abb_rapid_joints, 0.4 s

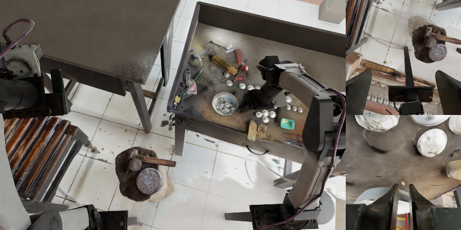R joints 2 124 88 -55 -8 88, 395 -239 19, -2 14 -99, -100 -6 1, 14. L joints 12 85 111 -87 6 9, 274 356 324, 49 0 -87, 3 -100 1, 87. Camera 17 58 839, 40 -2 -91, -4 -100 0
T_ROB_R: MoveAbsJ [1.9,123.5,88.3,-55.3,-7.9,88.2], vmax, fine, tool0;
T_ROB_R: g_MoveTo 14.1;
T_ROB_L: MoveAbsJ [12.2,84.8,111.1,-87.1,5.9,8.6], vmax, fine, tool0;
T_ROB_L: g_MoveTo 87.0;

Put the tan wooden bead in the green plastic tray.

T_ROB_R: MoveAbsJ [2.1,124.4,88.1,-54.4,-7.7,88.4], vmax, fine, tool0;
T_ROB_R: g_MoveTo 14.0;
